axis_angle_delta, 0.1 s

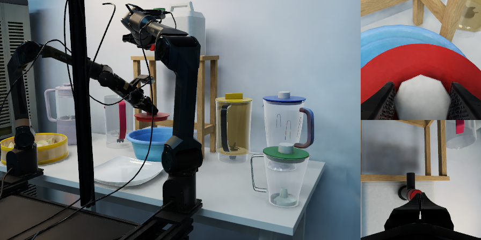R 316 7 440, 87 35 -35, -37 93 2, 0. L 342 10 203, 65 -44 -62, -55 -83 2, 41. Camera -817 -725 421, 87 46 -18, 47 -88 -1

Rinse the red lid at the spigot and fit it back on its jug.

right position: 1.4 0.2 -0.2; rotation: -0.98 -0.10 0.14 1.1
left position: 2.1 0.6 1.0; rotation: 0.00 -0.16 0.99 4.0; gripper: 0.0
